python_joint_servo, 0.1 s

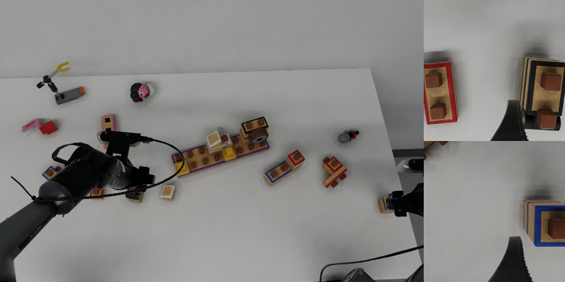R joints -50 77 -39 16 48 -59, 189 -452 89, 25 1 -97, 0 -100 0, 59. L joints -24 87 -51 4 44 -18, 278 171 93, 23 -7 -97, -19 -98 3, 58. Camera 5 1 853, 43 -3 -90, -6 -100 1
right.servo_j([-0.876, 1.348, -0.688, 0.281, 0.835, -1.034])
right.gripper.move(0.059)
left.servo_j([-0.423, 1.517, -0.892, 0.064, 0.768, -0.319])
left.gripper.move(0.058)

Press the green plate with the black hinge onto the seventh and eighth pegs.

right.gripper.move(0.058)
left.servo_j([-0.435, 1.543, -0.872, 0.091, 0.712, -0.303])
